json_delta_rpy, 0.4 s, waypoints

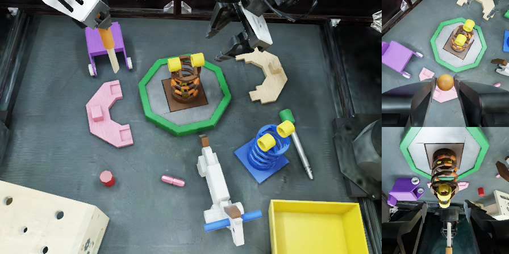R 178 -81 178, -16 62 -77, -97 -26 0, 54. L 115 117 310, 33 -37 -87, -71 -70 3, 19. Camera -261 -11 699, 44 -4 -90, 1 -100 5

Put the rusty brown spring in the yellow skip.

{"right": {"position": {"x": -0.7, "y": 2.0, "z": 1.0}, "rotation": {"roll": 0.1, "pitch": 0.0, "yaw": 0.1}, "grip": 0.91}, "left": {"position": {"x": -9.1, "y": 27.2, "z": -22.8}, "rotation": {"roll": 0.5, "pitch": -0.6, "yaw": -0.4}, "grip": 0.00}}
